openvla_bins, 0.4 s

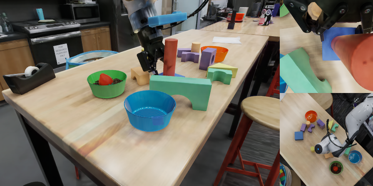R 82 -52 574, 35 93 12, 71 -35 61, 71. Camera 262, -1 -88 -48

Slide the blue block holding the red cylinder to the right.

128 128 128 128 128 128 88
